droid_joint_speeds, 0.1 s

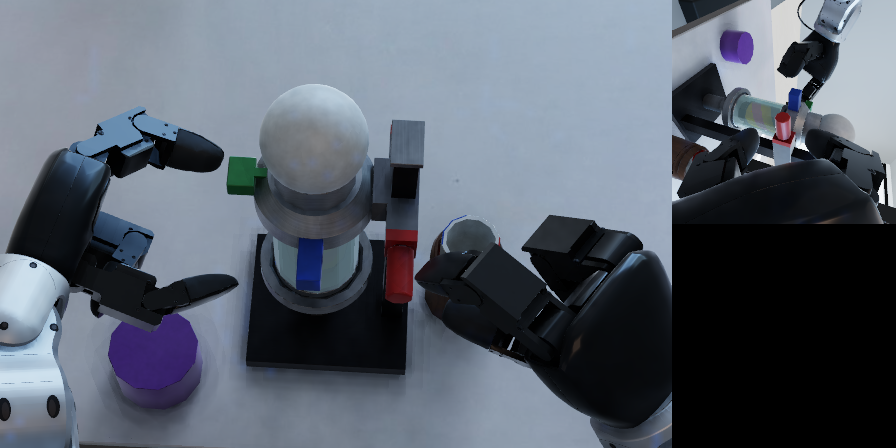R joints -23 -29 17 30 -65 -44 -64, 319 -59 179, 46 83 -31, 2 34 94, 41, tips -15 51 128, -17 101 125, -50 35 57. L joints -30 -2 19 15 32 19 -29, 380 78 148, 16 -95 -26, 99 17 -1, 72, tips 13 38 127, 13 120 135, 44 38 56. Camera 4 -1 863, 46 1 -89, 2 -100 0

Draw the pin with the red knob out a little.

[-0.17, 0.22, 0.11, 0.22, -0.12, 0.12, -0.04, 0.60, 0.000, 0.000, 0.000, 0.000, 0.000, 0.000, 0.000, 0.000, 0.000, 0.00, 0.00, 0.00, 0.00, 0.00, 0.00, 0.00, 0.18, 0.000, 0.000, 0.000, 0.000, 0.000, 0.000, 0.000, 0.000, 0.000]
